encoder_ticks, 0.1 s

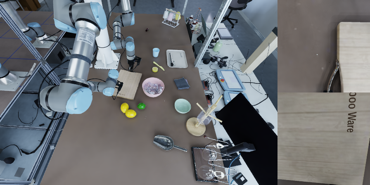R joints 11 -112 112 -36 117 98, 95 -422 24, -32 20 -93, -24 -96 -12, 0. L joints -13 -155 -67 -94 -98 -70, 281 -153 15, 0 -1 -100, -20 -98 1, 6. Camera 421 -1127 1002, -4 57 -82, 100 7 0
2171,773,3327,1638,3375,3160,0,1902,287,1283,978,928,1253,6

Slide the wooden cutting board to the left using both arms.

2171,773,3327,1638,3375,3160,0,1902,289,1275,983,927,1268,0
